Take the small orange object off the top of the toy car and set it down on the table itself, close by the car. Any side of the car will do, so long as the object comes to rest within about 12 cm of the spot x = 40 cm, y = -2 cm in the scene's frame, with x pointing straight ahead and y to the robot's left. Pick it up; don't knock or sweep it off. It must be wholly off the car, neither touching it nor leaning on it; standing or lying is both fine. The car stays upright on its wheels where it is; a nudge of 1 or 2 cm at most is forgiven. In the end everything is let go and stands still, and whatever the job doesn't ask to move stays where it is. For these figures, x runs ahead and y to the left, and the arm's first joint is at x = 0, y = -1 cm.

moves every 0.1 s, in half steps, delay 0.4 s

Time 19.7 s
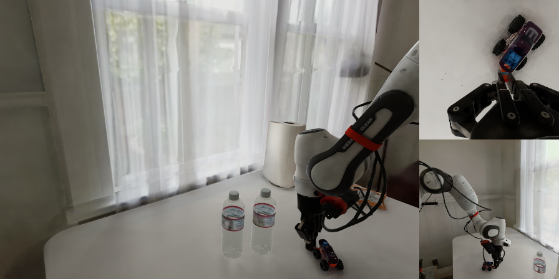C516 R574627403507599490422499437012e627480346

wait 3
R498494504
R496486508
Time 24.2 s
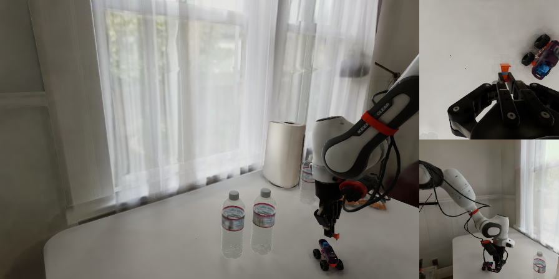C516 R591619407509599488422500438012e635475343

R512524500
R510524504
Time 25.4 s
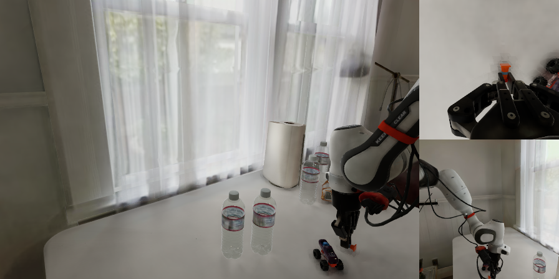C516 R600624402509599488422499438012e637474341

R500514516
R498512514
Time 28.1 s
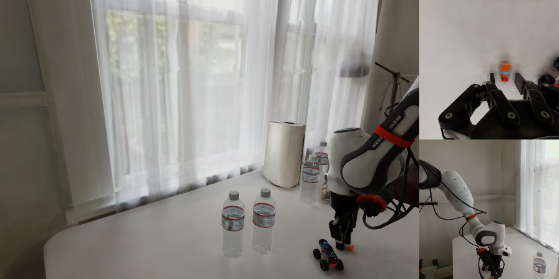C516 R599627404508599490422500437040e636475344

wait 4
R500488500
R500478500
R502448498
R502418496
R504390492
R506370488
R506396484
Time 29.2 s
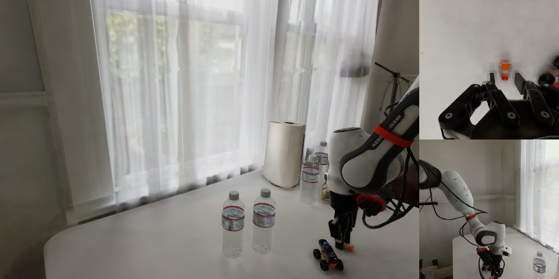C516 R599626405508599490422500437040e636475343

R506430480
R504464476
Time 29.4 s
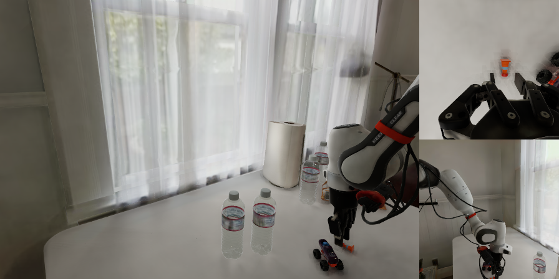C516 R599621406508599491422500437040e638473340

R505486474
R502496478
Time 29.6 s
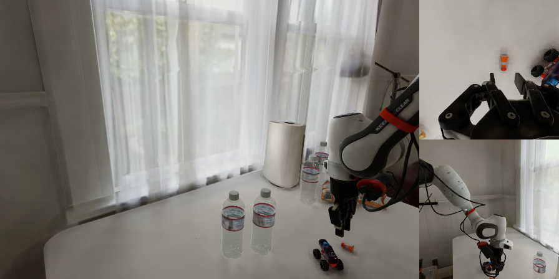C516 R599612407508599491422501437040e640471336

R502496480
R500494484
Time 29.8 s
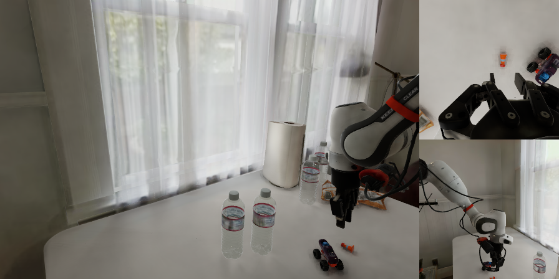C516 R599608407508599492423501437040e642469333

R500494484
R500494486
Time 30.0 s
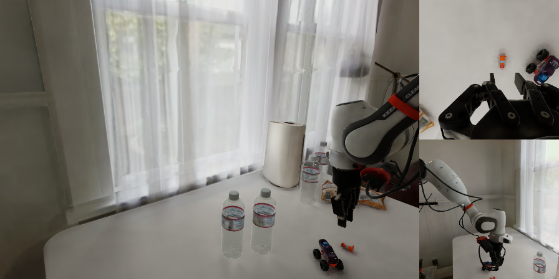C516 R599608406509599491423501437040e642469333

R500494486
R500494486
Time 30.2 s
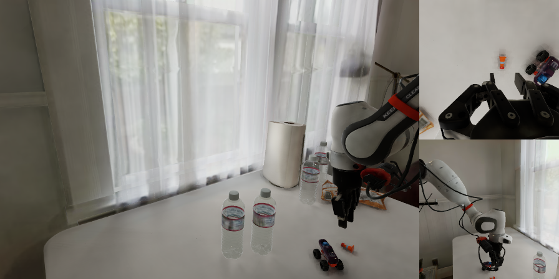C516 R600609406509599491423501437040e642469333

R500494486
R500494486
R500492486
R500492490
R500494494
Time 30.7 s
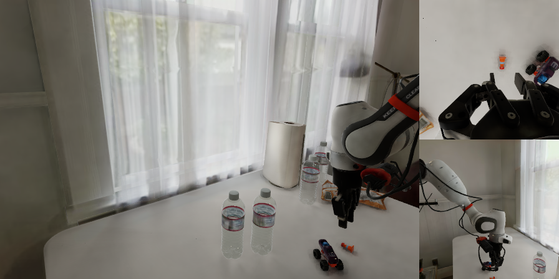C516 R600609406509599491423501437040e642469333

R500496496
R500498496
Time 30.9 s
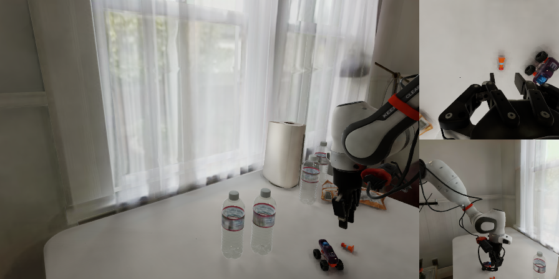C516 R600609405508599490422500437040e642469332

hold
hold
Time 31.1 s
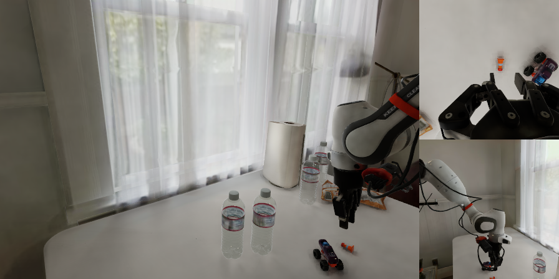C516 R600608405508599490422500437040e642469332

hold
hold
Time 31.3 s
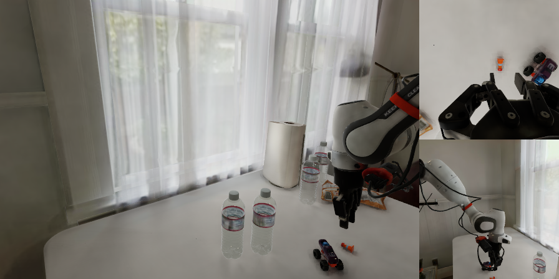C516 R600608405508599490422500437040e642469332

hold
hold
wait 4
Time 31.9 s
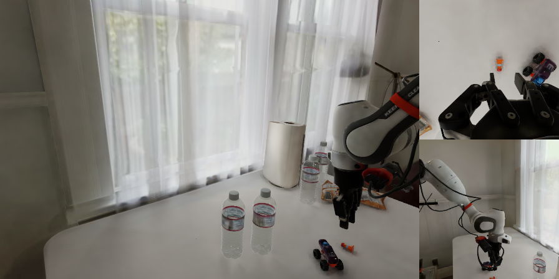C516 R599608404508599490422500437040e643469331

hold
hold
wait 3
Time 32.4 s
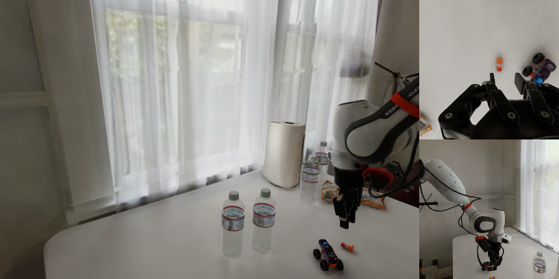C516 R600608404508599490422500437040e643469331

hold
hold
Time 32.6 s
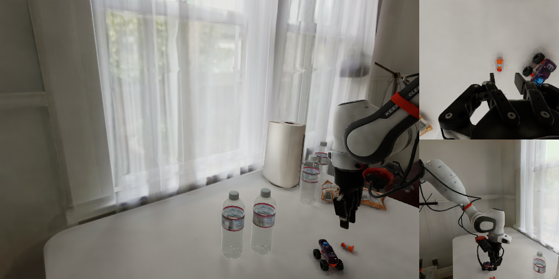C516 R600608404508599490422500437040e643469331

hold
hold
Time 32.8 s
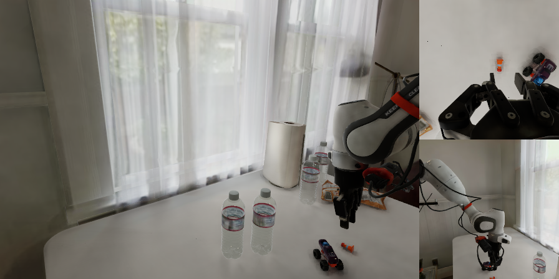C516 R600608404508599490422500437040e643469331

hold
hold
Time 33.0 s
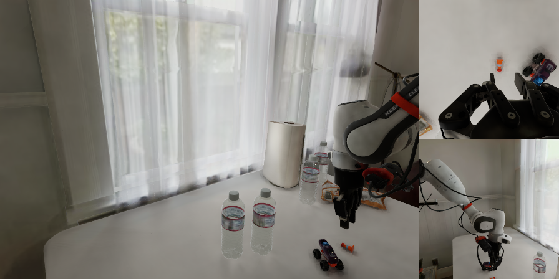C516 R600608404508599490422500437040e643469331

done
